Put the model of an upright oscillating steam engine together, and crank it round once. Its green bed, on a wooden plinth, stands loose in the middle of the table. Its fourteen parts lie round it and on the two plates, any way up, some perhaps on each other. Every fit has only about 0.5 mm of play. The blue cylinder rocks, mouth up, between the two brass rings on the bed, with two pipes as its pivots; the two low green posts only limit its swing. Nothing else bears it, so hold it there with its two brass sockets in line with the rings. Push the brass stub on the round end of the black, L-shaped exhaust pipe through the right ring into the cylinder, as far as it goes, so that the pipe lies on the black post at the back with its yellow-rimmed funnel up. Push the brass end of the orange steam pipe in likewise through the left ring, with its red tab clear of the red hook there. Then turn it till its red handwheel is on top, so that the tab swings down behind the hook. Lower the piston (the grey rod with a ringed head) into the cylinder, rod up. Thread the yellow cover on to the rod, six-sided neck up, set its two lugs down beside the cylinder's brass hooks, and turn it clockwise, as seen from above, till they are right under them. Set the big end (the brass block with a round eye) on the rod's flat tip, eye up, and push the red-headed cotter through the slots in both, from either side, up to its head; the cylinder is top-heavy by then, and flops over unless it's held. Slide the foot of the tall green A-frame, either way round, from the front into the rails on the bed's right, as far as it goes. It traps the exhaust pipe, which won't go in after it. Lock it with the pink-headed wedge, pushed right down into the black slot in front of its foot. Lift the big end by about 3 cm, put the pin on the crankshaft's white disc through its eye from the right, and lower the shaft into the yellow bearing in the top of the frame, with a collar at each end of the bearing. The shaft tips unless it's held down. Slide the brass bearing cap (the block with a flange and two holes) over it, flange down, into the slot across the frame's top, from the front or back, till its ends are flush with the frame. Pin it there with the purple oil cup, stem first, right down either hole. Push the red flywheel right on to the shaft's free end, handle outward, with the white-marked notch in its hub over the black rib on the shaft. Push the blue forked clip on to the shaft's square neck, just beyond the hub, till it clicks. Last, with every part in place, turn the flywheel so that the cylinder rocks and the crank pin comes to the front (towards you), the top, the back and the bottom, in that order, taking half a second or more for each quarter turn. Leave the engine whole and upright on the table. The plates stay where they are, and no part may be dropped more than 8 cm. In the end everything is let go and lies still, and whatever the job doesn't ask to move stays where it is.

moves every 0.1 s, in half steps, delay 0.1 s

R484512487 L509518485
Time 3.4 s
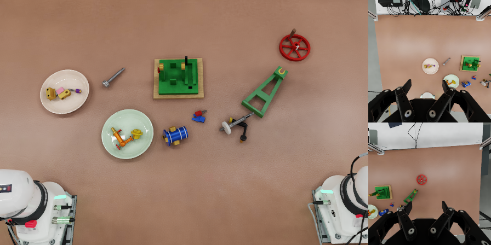C571 R637633408502600504600499498088e635594290 L376637389497600499600504507088e373592274

R471526474 L517534471
R442550451 L535566442
R417570426500500500500 L549588415501500498500
R394586399500500500500 L564610385
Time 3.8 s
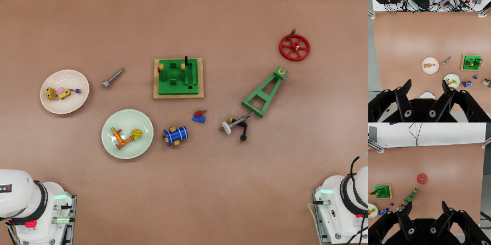C571 R633637406501600502600499499088e635594288 L378643387496600497600504506088e374592271

R383598381 L572622362503500495500
R381604371500502500500 L576630351
R382608367 L575634349503498495500
R382608369500502502500 L572636352505496495500
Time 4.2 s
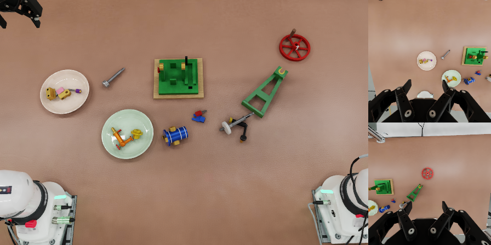C571 R616651393502600500600498501088e633591275 L388662372496600495600504503088e375591257

R383608373 L571636356505496495500
R384606377501502504500 L570634361505496495500
R385606379 L570632363505498495500
R385604381501502504500 L569630365507498494500
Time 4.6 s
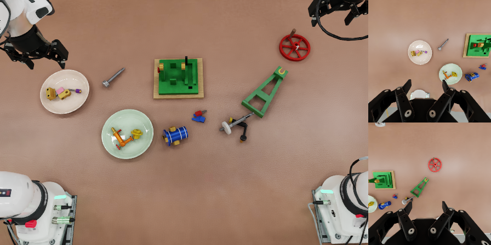C571 R597668376503600498600498502088e633591263 L399684352497600493600503503088e376594242

R386602382 L568628367507496496500
R388602384 L562618377507496496500
R389600386501504504500 L556606387507496496500
R389600388 L542580413507496496500
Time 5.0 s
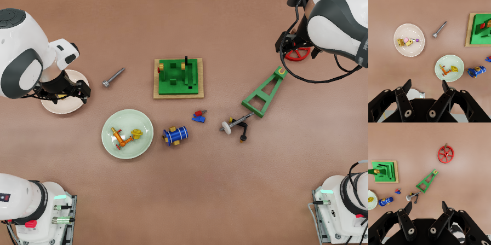C571 R578684359502600497600498503088e632592258 L409704334498600491600502502088e374597233

R390598390501504504500 L533558434507496496500
R388598392501502504500 L521528462507496494500
R387600395 L514508480507496494500
R391596404497502503500 L510494489507496494500
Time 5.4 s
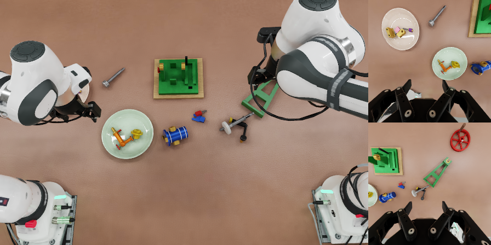C571 R561700343502600497600498504088e630592256 L414715325498600491600503501088e372598230

R397592413495504503500 L509490494507496494500
R417574434495504503500 L509490494507496494500
R434558451495504503500 L508490492507496494500
R460534471497504503500 L506490492507496496500
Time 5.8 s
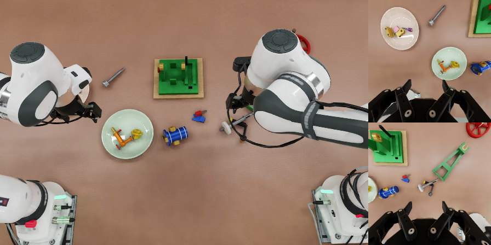C571 R547712330502600496600498505088e627592261 L414715324499600492600501502088e372599229

R476516486499506504500 L502492493506496499500
R484502496499506504500 L499494496
R487496497501506504500
R489496497
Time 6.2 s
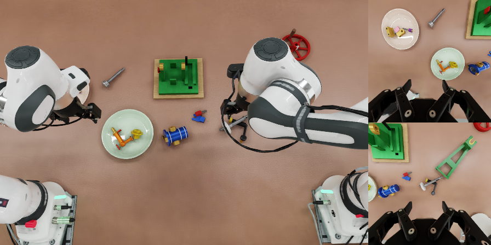C571 R544716328502600495600498505088e625592264 L415714323500600495600500504088e371601225

R489496497
R490496494 L502504501
R493498496 L502502501
R497498497 L502502501
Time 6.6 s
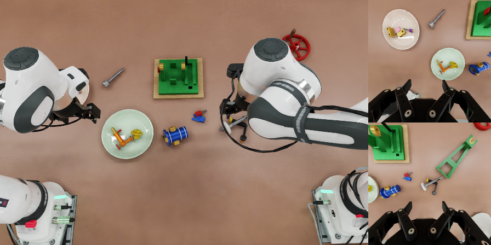C571 R543716328501600495600499503088e625592264 L414714323500600496600500504088e370601224

L502502501
L502502501
L502502501
L502502501
R503500503500486498460 L502502501
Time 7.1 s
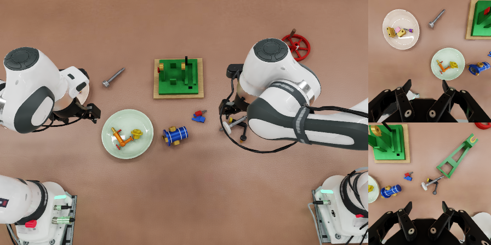C571 R543716327500600495600500503088e625592264 L414714323500600496600500504088e370601224

R505504505499474496460 L502502501
R509506510497452495460 L502502501
R512510515496434491465 L503500503
R516514521493416487480 L503500503
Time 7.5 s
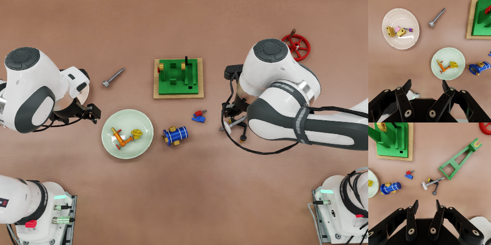C571 R543716327501600495599500515051e625592264 L414714323500600495600500504088e371601225

R516516523492406484490
R513518526489400482500
R513518526489400482500
R513520526489398482500
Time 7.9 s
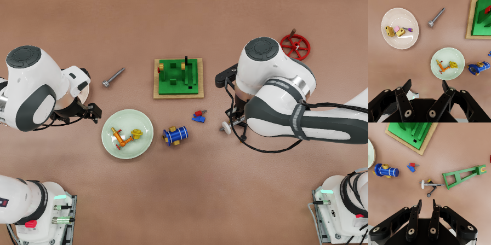C571 R545717329508600496582496557036e623592268 L415714323500600494600500504088e371600226

R513522528491398482500
R516524529491398482500
R518526529491398482500
R520530530491398482500
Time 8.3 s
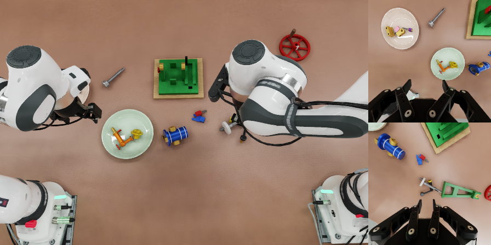C571 R547720332516599499543494590036e621593274 L415714323500600494600500504088e371600226

R522534531491398482500
R523546533491398482500
R523558535492398484500
R525580535493406487500
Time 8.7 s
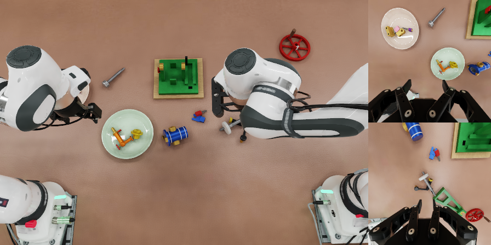C571 R550724335523597506493496600036e619593278 L415714323500600494600500504088e371600226

R533598533493414487500
R533598525496442491500
R532592519496466493500
R522562513497482497500
